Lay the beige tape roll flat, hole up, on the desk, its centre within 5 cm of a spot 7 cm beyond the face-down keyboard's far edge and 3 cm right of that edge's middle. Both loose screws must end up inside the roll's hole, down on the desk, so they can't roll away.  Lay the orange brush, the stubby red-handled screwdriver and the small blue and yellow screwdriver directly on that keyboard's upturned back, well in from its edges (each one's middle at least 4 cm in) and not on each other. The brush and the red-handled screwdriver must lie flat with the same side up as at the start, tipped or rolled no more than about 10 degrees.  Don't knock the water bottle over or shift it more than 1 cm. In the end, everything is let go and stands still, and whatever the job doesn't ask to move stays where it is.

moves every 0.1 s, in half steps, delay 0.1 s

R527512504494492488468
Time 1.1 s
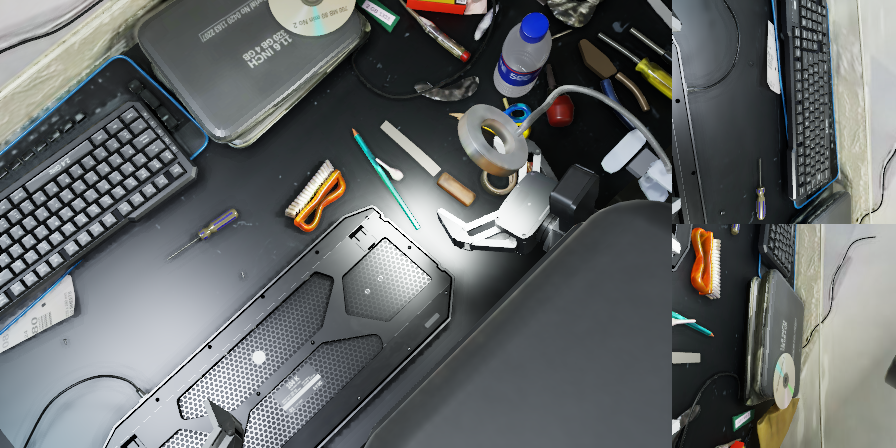C577 R538695313425530558561502579107e636631237 L454693240456557569583497556107e529633138

R551524507488484479468
R580544515483474468463e568448573
R595560518479468461481e569444593
R579554517483470461490
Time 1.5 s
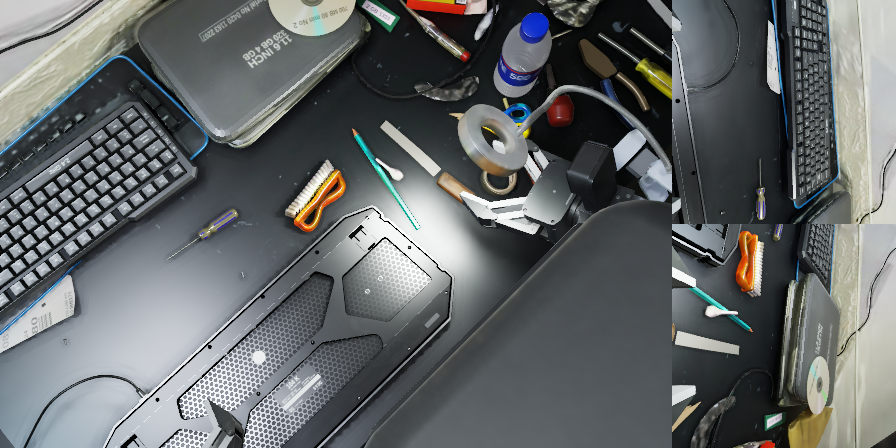C577 R549703314424549544551502586068e643625245 L454693240456557569583497556107e529633138

R554542514488476469500
R524520505493486485500
R508504506498496496500
hold
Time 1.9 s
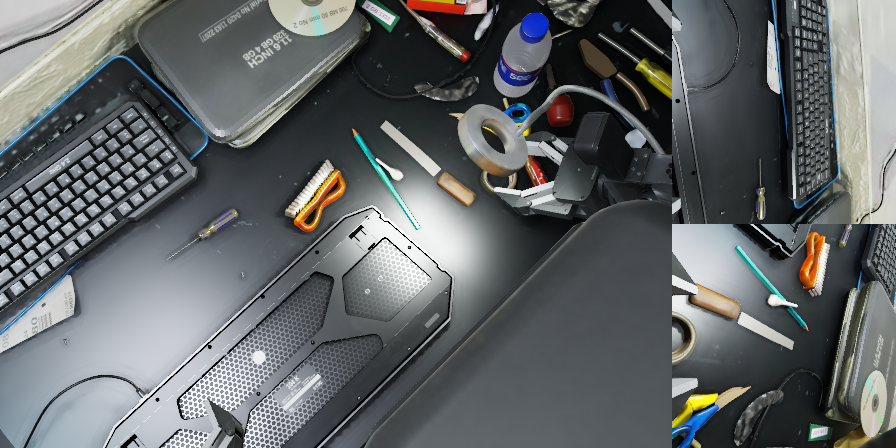C577 R558709316429564529539500592062e649619257 L454693240456557569583497556107e529633138

hold
hold
R500510500501492498500
R499518502501486498500
R494526505501488498500
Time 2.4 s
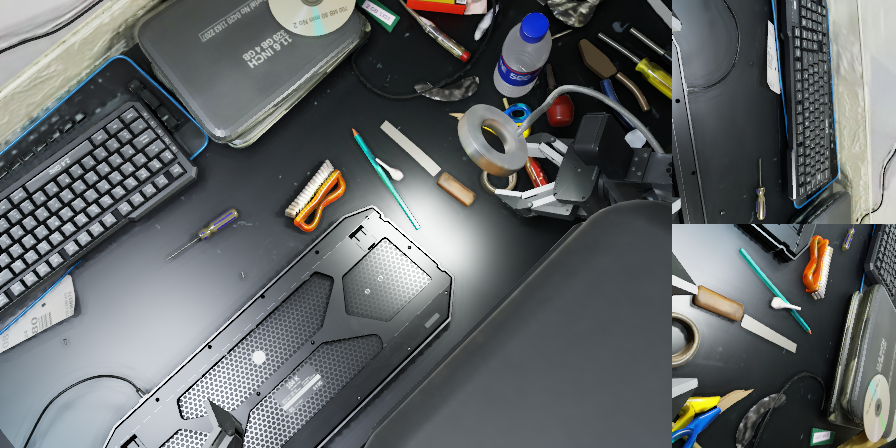C577 R559711316428564527536501593062e649620258 L454693240456557569583497556107e529633138

R488530506500494500500
R487526505
R488520504
R490514503
